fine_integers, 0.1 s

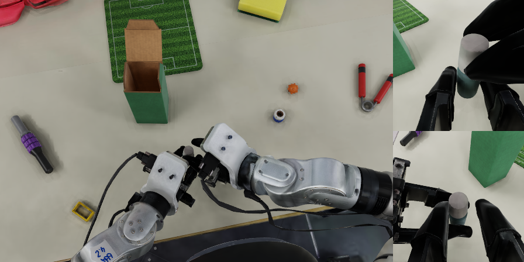R 278 -1 96, 57 67 -47, 75 -66 -3, 27. L 281 6 66, 71 -60 -38, -65 -76 -3, 20. Camera 103 28 672, 34 -7 -94, -20 -98 0
27812,-56,9565,-21614,-9639,-12792,2741,28137,632,6565,21835,-8340,14860,1954

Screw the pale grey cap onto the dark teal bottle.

27849,191,9883,-21316,-9789,-12870,3333,28132,626,6556,21837,-8345,14856,0
